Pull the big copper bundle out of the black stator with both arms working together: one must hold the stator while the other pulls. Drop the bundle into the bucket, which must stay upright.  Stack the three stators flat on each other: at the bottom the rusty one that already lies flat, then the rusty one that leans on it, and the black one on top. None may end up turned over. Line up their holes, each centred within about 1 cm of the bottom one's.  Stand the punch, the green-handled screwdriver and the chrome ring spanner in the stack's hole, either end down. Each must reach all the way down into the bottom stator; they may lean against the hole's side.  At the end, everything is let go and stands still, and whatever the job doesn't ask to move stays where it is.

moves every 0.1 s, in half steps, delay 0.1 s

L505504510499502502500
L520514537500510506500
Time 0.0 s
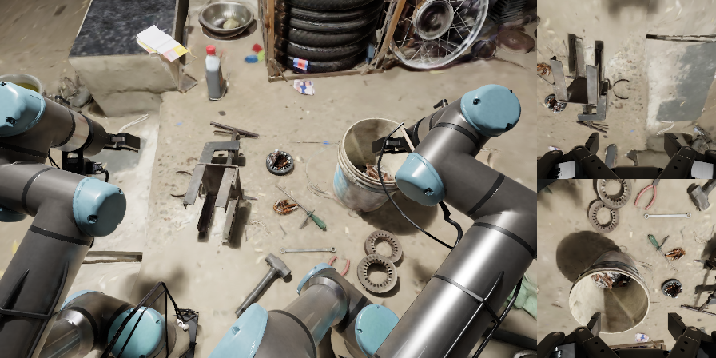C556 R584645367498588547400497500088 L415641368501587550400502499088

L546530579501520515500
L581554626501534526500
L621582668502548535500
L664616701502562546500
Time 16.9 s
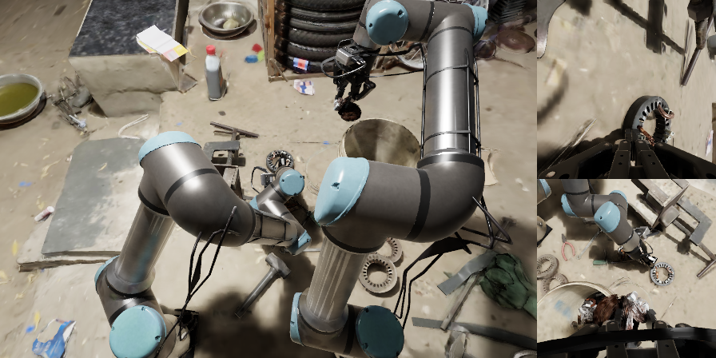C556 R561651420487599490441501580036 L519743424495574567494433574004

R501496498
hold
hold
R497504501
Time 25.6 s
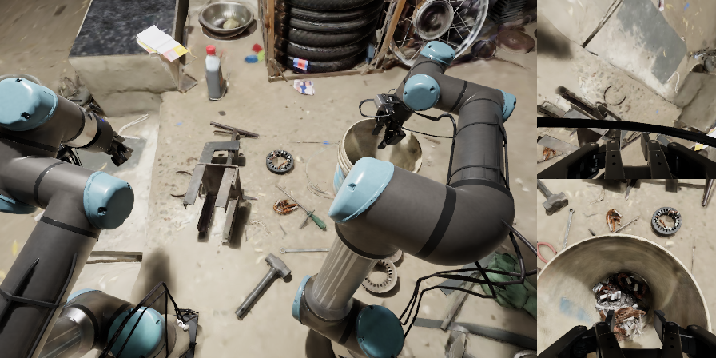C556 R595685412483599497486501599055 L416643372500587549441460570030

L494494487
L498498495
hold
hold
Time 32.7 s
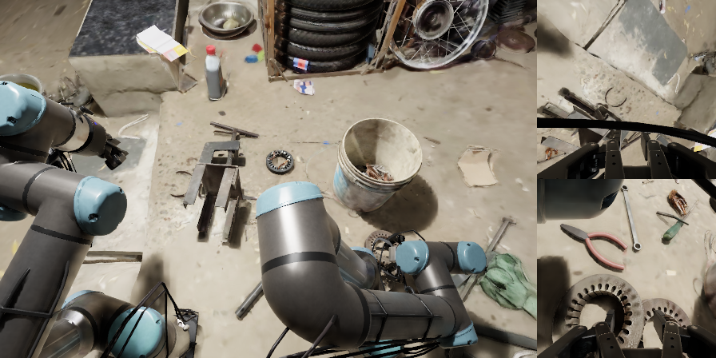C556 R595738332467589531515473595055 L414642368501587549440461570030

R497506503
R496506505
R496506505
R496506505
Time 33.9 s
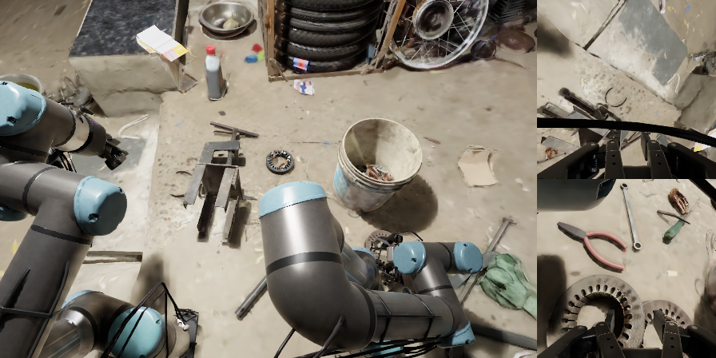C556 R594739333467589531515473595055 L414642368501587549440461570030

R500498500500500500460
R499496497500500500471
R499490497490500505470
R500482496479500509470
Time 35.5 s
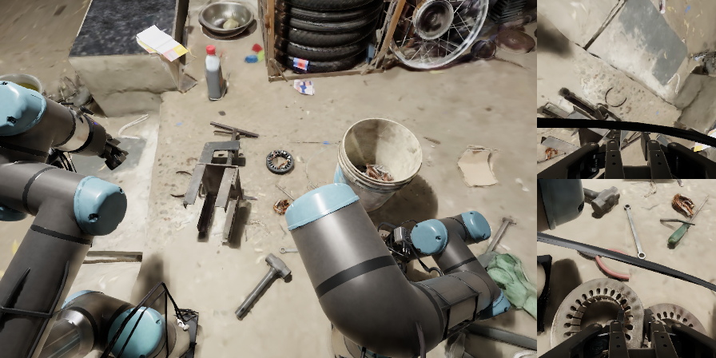C556 R593733331456589507517500599029 L414642368501587549440461570030

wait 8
R508500512
R531500543
R557502589
R574510634
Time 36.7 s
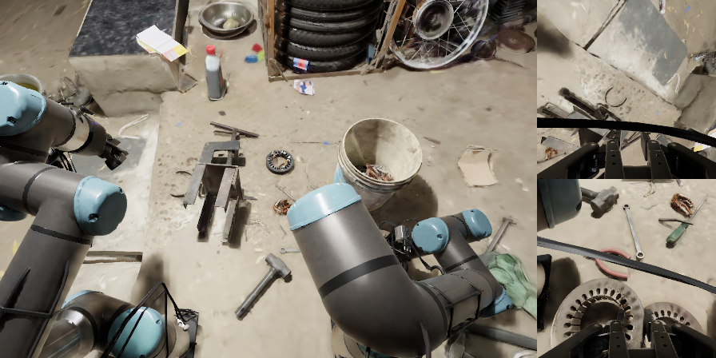C556 R594733332456589507517501599029 L414642368501587549440461570030

R576520658502502501490
R564524645
R542522607
R524516568
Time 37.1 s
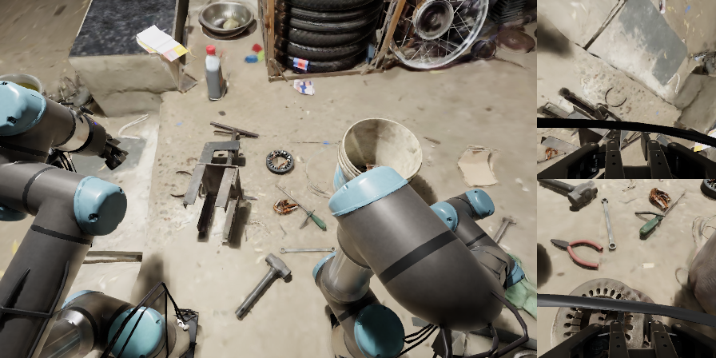C556 R604734349456589507517500599029 L414642368501587549440461570030

R511510538
R506504519
R503502510
R500502504
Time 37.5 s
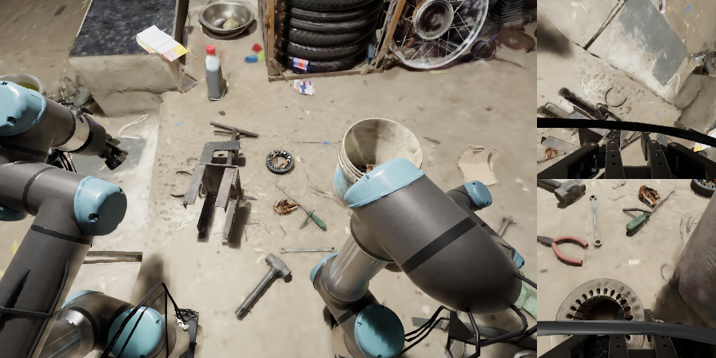C556 R606735355456589508518500598029 L414642368501587549440461570030

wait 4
R499504502
R498506499
R498508499
R496508499
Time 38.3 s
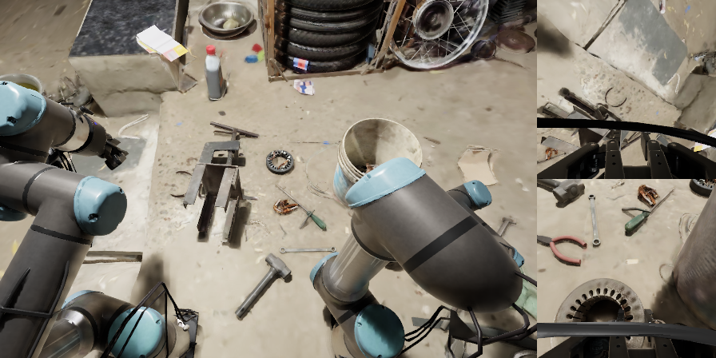C556 R606736356456589508518500598029 L414642368501587549440461570030

R496510499
R494510498
R494510498
R494508498
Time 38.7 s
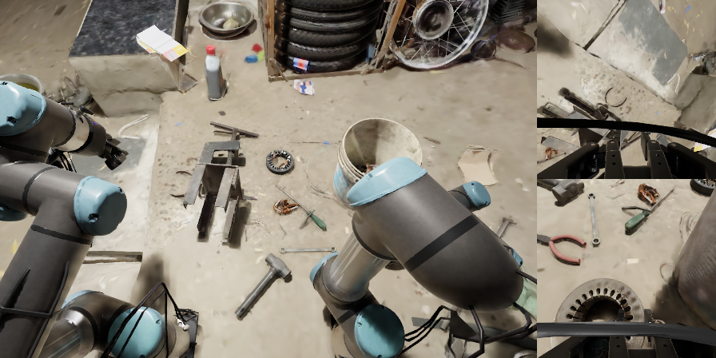C556 R606737356456589508518500598029 L414642368501587549440461570030

R496508499
R496506499
R496506499
R496504499
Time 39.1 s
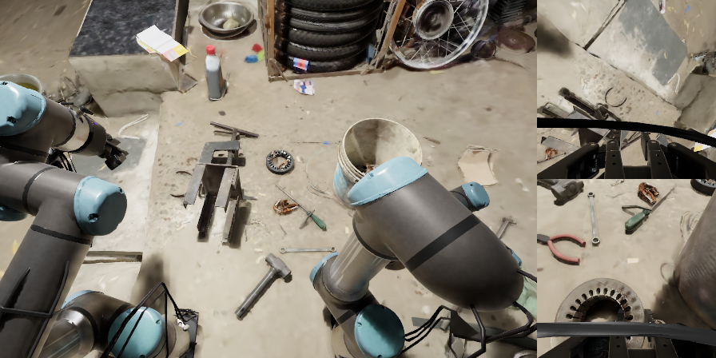C556 R605737356456589508518500598028 L414642368501587549440461570030

R496504499
R497502497
R497502497
R497502497
R497502497
R497502497
R497502497
R497502497
R497502497
R497502497
R497502497497500501526
R497502497497500501526
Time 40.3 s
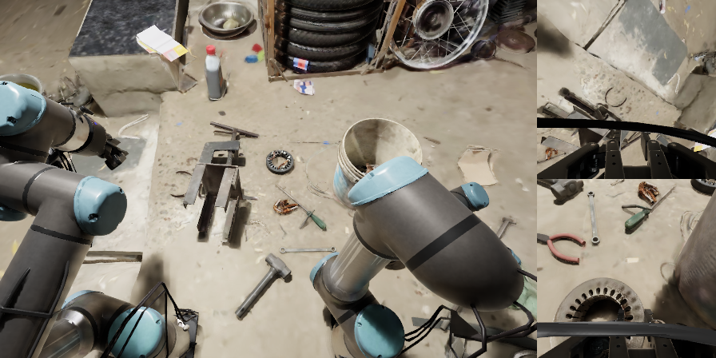C556 R606738356456589508518500598028 L414642368501587549440461570030

R501490496497500501526
R506480496499500502526
R514468497500500500522
R519460494500500500505
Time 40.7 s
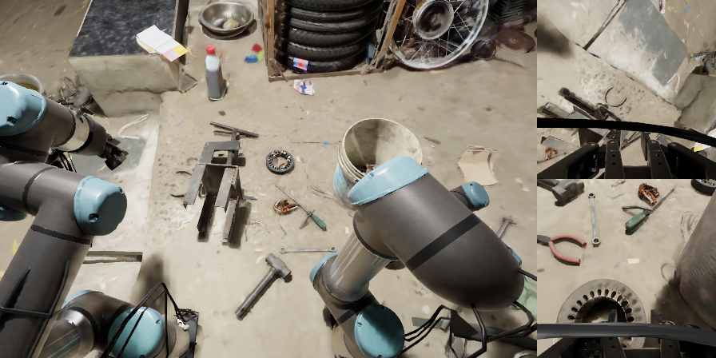C556 R605737356455589508518500598051 L414642368501587549440461570030

R524458494
R522458493
R517468495
R512478496
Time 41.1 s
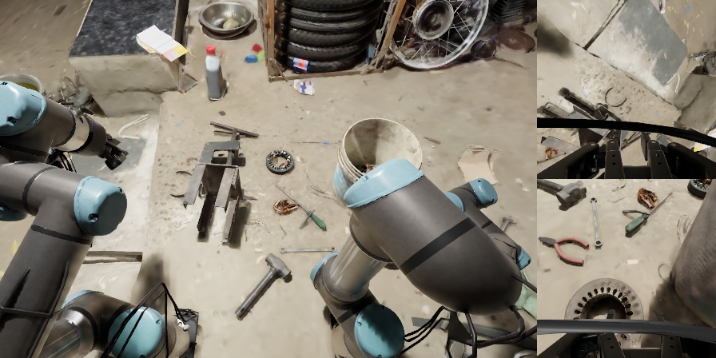C556 R607733355455589508518500598054 L414642368501587549440461570030

R508488496
R505494498
R503498497
hold
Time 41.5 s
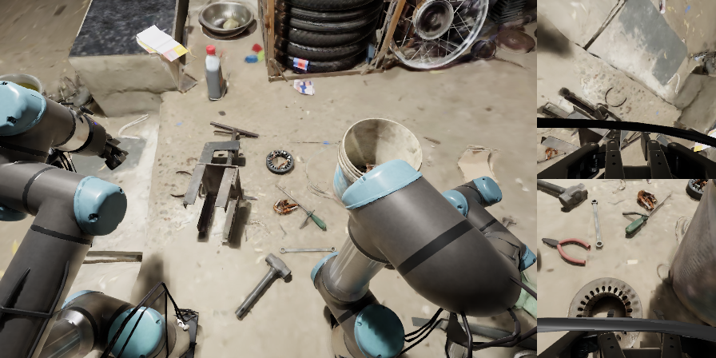C556 R609730355455589508518500598054 L414642368501587549440461570030

R503482497497502497500
R508440490488506491500
R509378480476512483500
R504316467465520474500
R492274452459524466500
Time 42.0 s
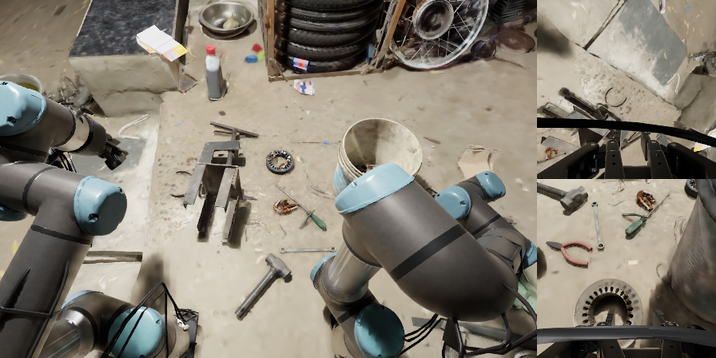C556 R610724354458591505520504598054 L414642368501587549440461570030

R479264441460526464500
R474298443469522467500
R478358456479516477500
R483412470488510485500
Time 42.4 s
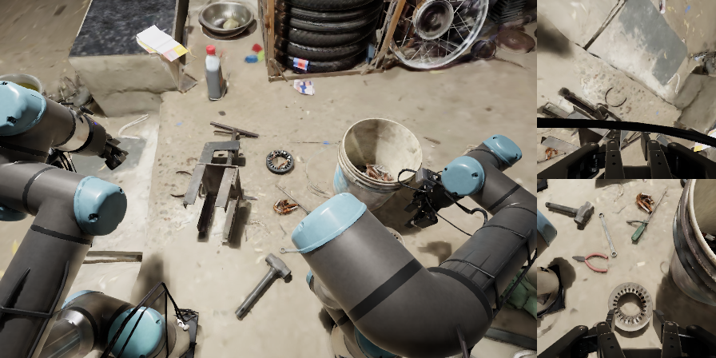C556 R608698349471595494531516594054 L414642368501587549440461570030

R489454483492506493500
R495478492
R498490495
R499494497
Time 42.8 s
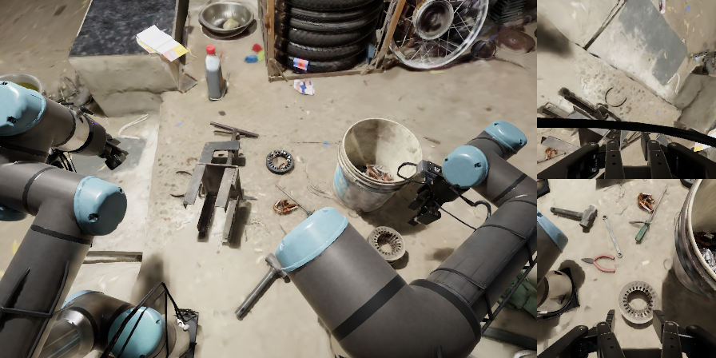C556 R607690346475596491535518592054 L414642368501587549440461570030

R499496497
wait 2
R486484510501498498500
R449448539503496499500
R396402573504492500500
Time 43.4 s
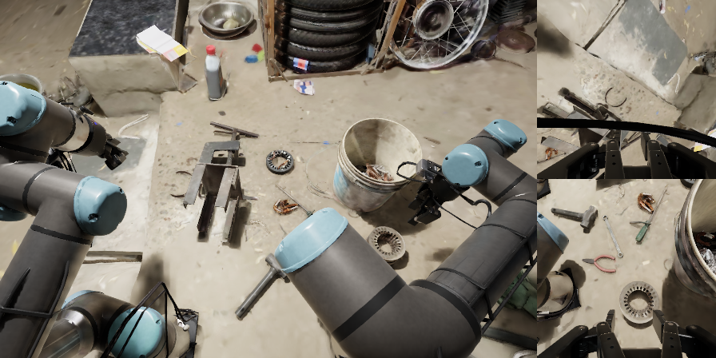C556 R607690346475596490535518592054 L414642368501587549440461570030

R342360593506490500500
R312342593506488500500
R345372567504490500500
R370398546504492501500
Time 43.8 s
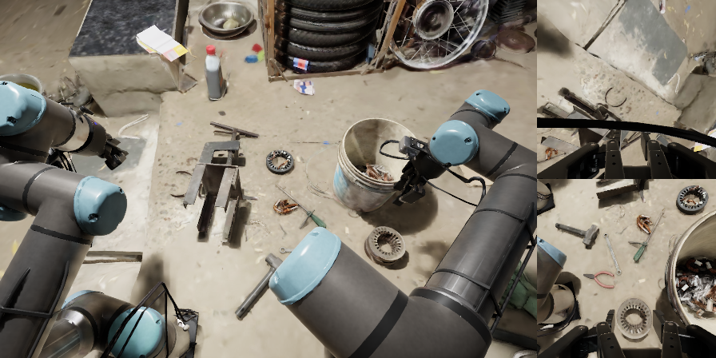C556 R591675356476597491532516593054 L414642368501587549440461570030

R416436525
R448462513
R472480507
R487490501
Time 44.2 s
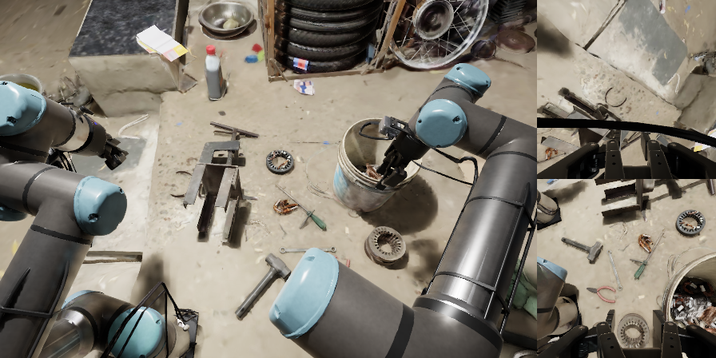C556 R579666361476597492529515594054 L414642368501587549440461570030

R494496500
hold
R503502499
R505504498
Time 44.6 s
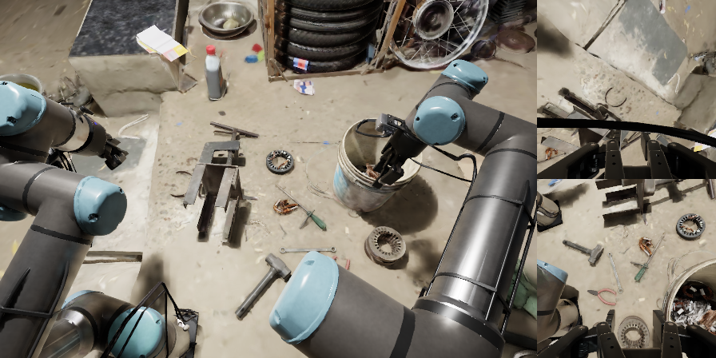C556 R577664361476597492529515595054 L414642368501587549440461570030

R507504498
R507504498
R507504498
R507504498
R507504498
R507504498
R495508509
R463516536504498500500
R414528571506498500500
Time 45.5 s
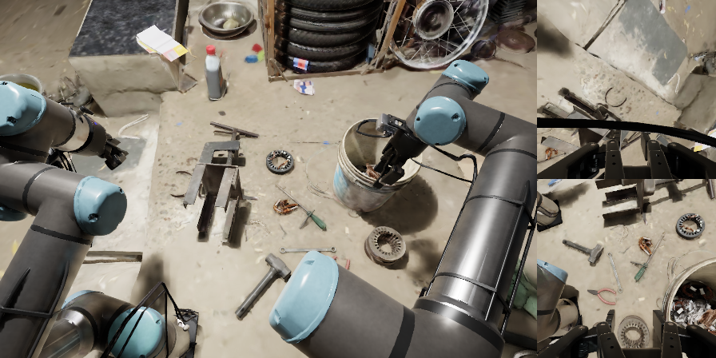C556 R577665361476597492529515595054 L414642368501587549440461570030

R353540604512494502500
R295550623513494505500
R321542598511494504500
R288544590512494509500
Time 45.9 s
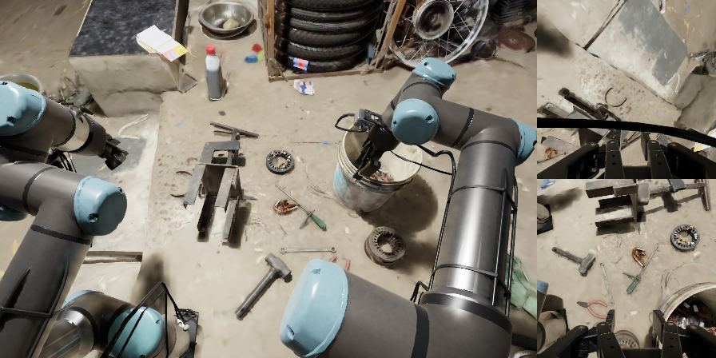C556 R566668370476597495528512595054 L414642368501587549440461570030

R273544572511492510500
R268542557508492512500
R298534539507492511500
R354524521504494508500
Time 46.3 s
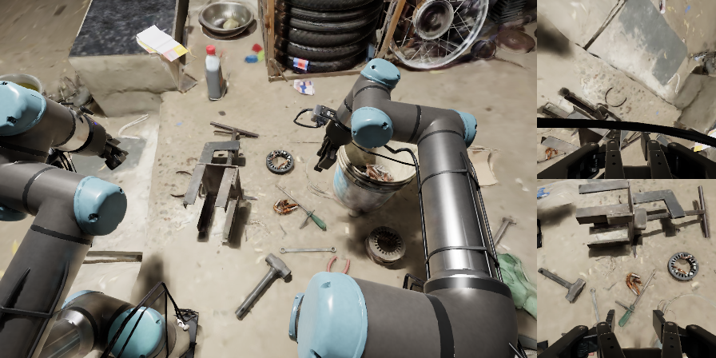C556 R538674382472596500524507597054 L414642368501587549440461570030

R409514509502496505500
R450508503
R472504500
R485502499
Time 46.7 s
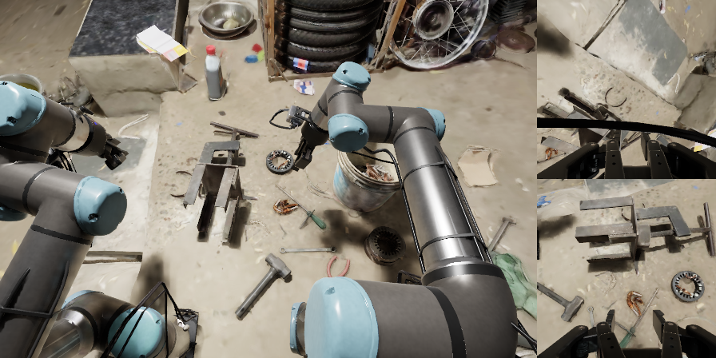C556 R525676384470595500522507597054 L414642368501587549440461570030

R490502498
R494502500
R494502500
R494502500
R494502498
R494500498
R494500498
R496500499
R496500499
R496500499
R496500499
R496500499
R495506507498502499500
R495526530494504493500
R495556564488510485500
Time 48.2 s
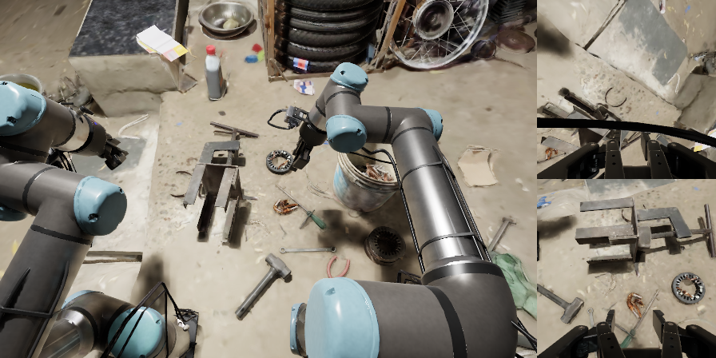C556 R524677384470595500522507597054 L414642368501587549440461570030

R495594605486516475500
R489636639483522464500
R478676664482526455500
R479648633486520463500
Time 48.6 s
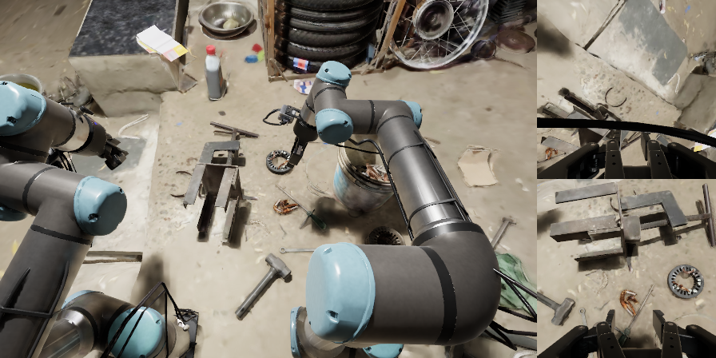C556 R523687395478598496529510595054 L414642368501587549440461570030

R468674638487522459500
R458694636493524457500
R448718636494524453500
R457676606497520463500
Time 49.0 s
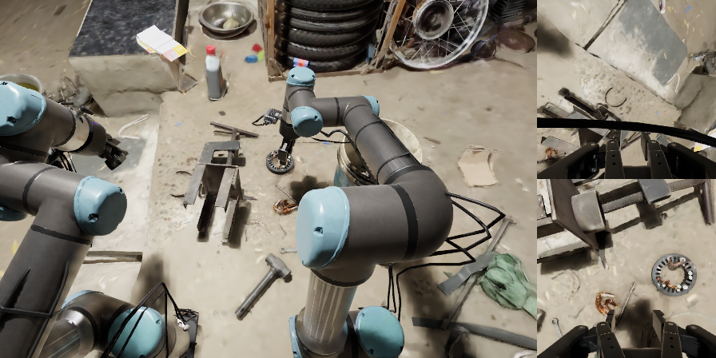C556 R520708412495599491540510591054 L414642368501587549440461570030

R453676592501518464500
R456658573503516469500
R462630556503512475500
R473592539502508484500
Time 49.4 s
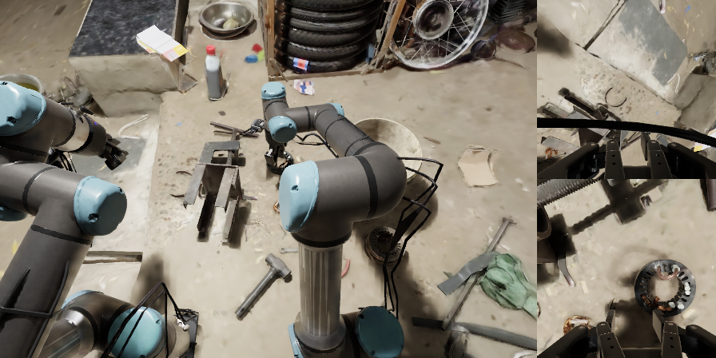C556 R514729424510599490548504588054 L414642368501587549440461570030

R483556524502504490500
R491530514502502494500
R495514507
R498506506
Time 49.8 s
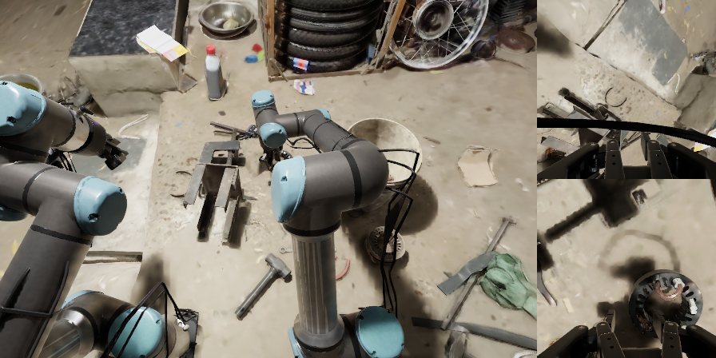C556 R512738427515598490550501586054 L414642368501587549440461570030

R499502504
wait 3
R499506502
R501512503
R501516503
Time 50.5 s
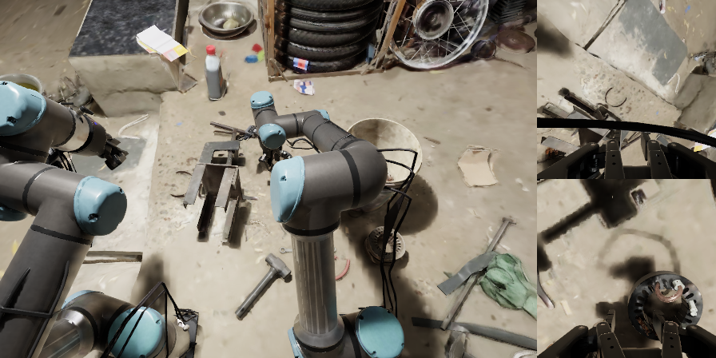C556 R512739427515598491550500586054 L414642368501587549440461570030

R501520503
R502520501
R502520501
R504518500
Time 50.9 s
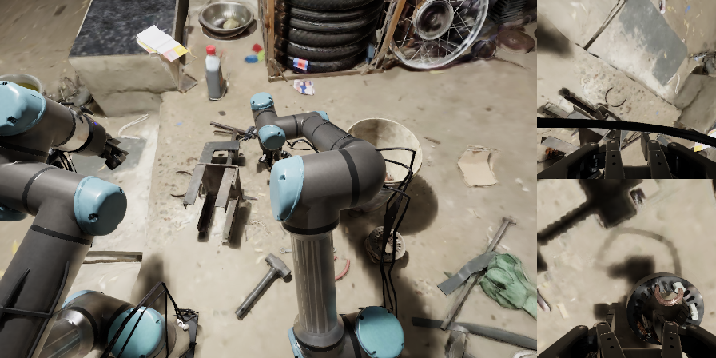C556 R512741428515598491550500586054 L414642368501587549440461570030

R504516500
R504516500
R504514500
R504514500
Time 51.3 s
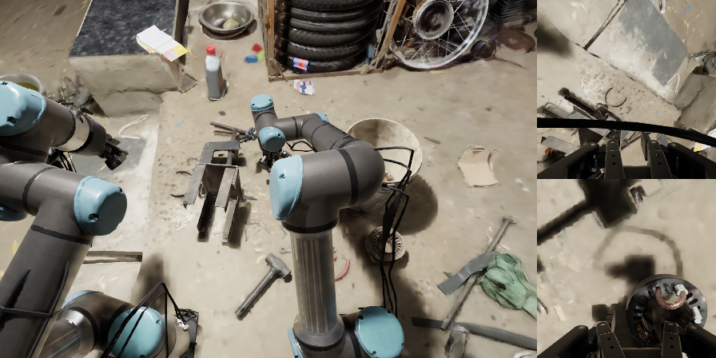C556 R512742428515598491550500586054 L414642368501587549440461570030

R504512500
R504512500
R504510500
R504510500
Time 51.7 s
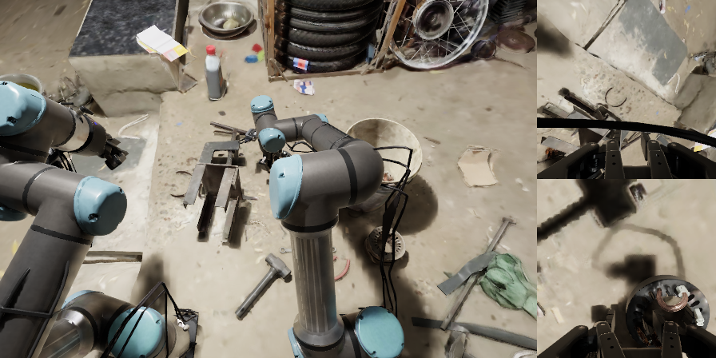C556 R512744428515598491550500587054 L414642368501587549440461570030

R504510500
R504510500
R504510500
R504510500
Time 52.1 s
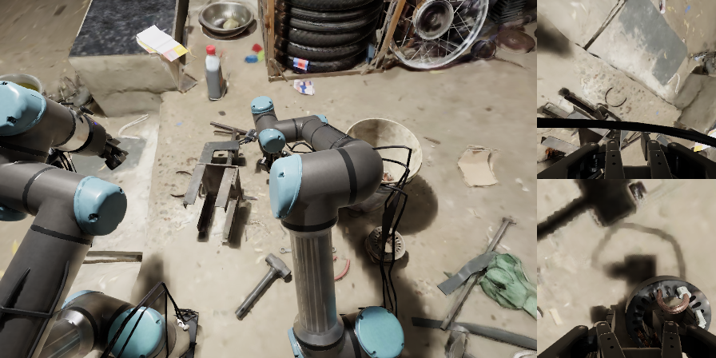C556 R512745428515598491550500587054 L414642368501587549440461570030

R504510500
R504510500
R504508500
R504506500
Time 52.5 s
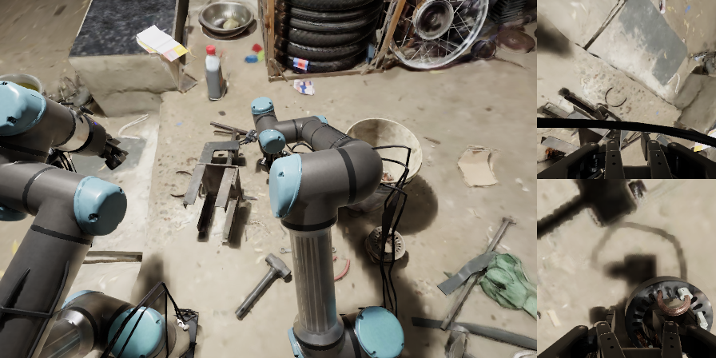C556 R512746428515598491550500587054 L414642368501587549440461570030

R505504498
R503504497
R503504497
hold
R503502499500500500460
R503500499500500500460
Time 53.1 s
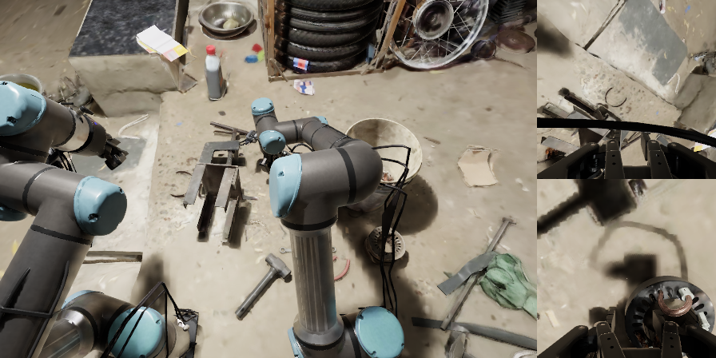C556 R512746428515598491550500586054 L414642368501587549440461570030

R502500501500500500460
hold
R500498500500500500460
R500498500500500500475
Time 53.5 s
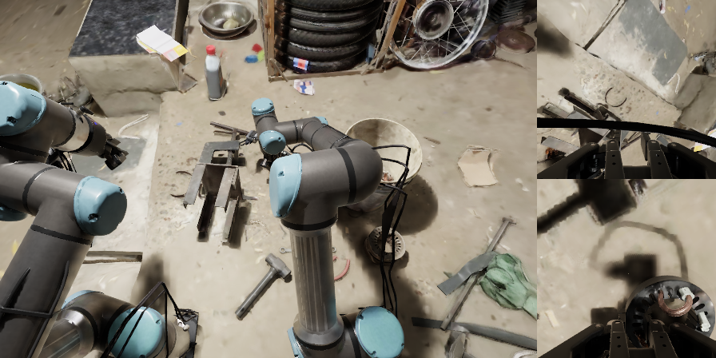C556 R512746428515598491550500586025 L414642368501587549440461570030

R500484500500500500475
R500472500500500500475
R501460498
R499450502
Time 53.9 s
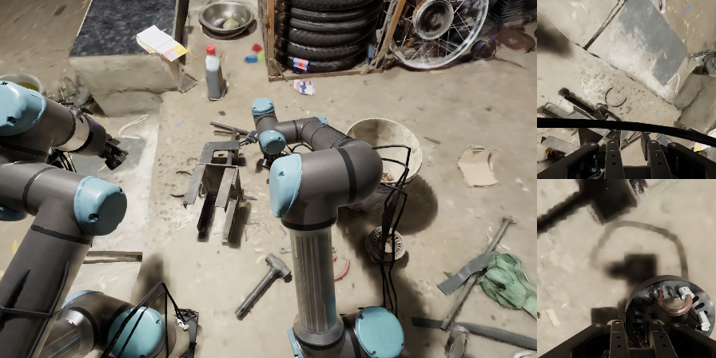C556 R512746428516598491550500586025 L414642368501587549440461570030

R499444504
R499454504
R499466504
R499476504
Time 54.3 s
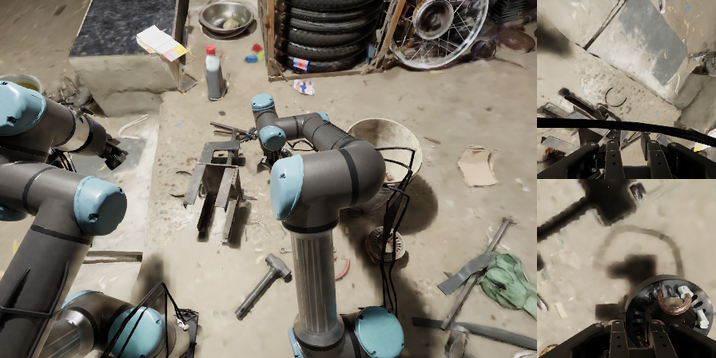C556 R512742428516598491550500586025 L414642368501587549440461570030

R499482504
R499488504
R499492502
hold
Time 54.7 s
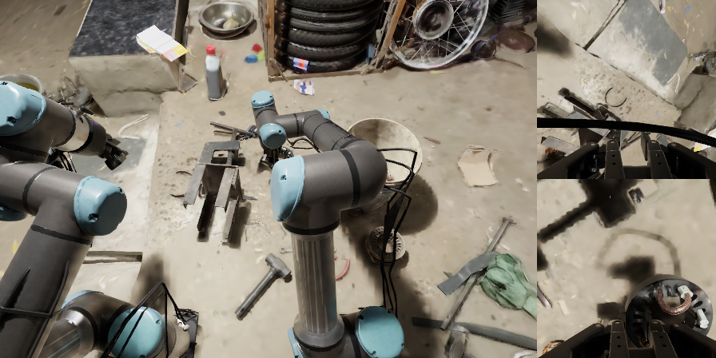C556 R512739428515598491550500586025 L414642368501587549440461570030

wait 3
R500504500
R500504500
R500504500
R500504500
R501504498
R501504498
R501504498
hold
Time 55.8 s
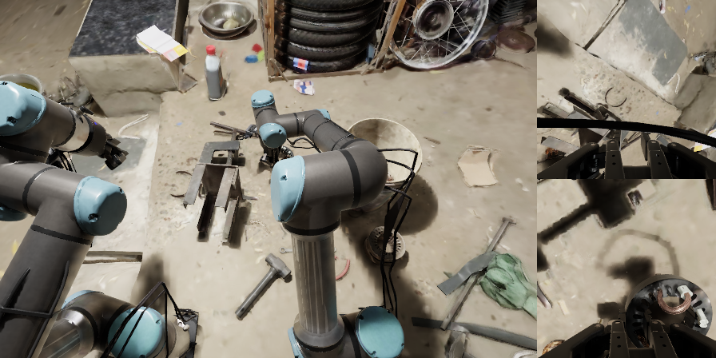C556 R512738428515598491550500586025 L414642368501587549440461570030

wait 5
R505492493498502499490
R513468477498506499490
R529434451500510500490
R545392419500516500490
R561358380502524501490
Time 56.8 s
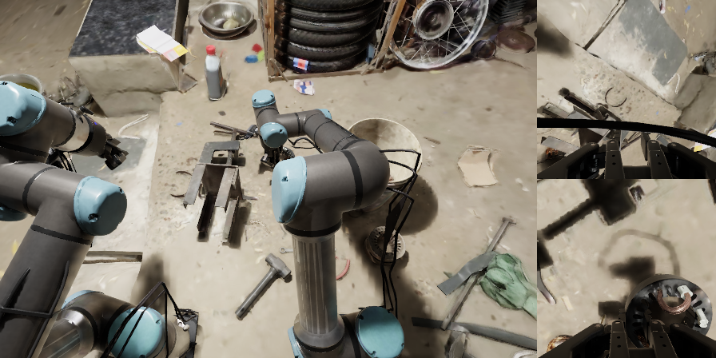C556 R514736426515598490552500586025 L414642368501587549440461570030

R576334340502528501490
R585324303502534501490
R568362338500528500490
R570370315500530500490
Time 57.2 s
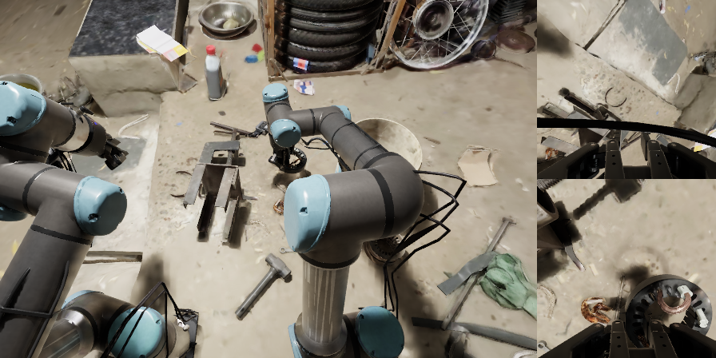C556 R522717409514598489561500579025 L414642368501587549440461570030

R570382293500532500490
R572390264500534500490
R556418308500528500490
R551434297500528500490
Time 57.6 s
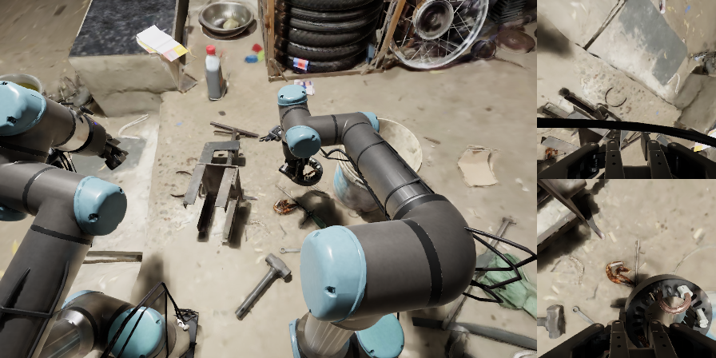C556 R531702385513598487571500571025 L414642368501587549440461570030

R547452298500528500490
R543464292500530500490
R537478302500528500490
R529490329500526500490
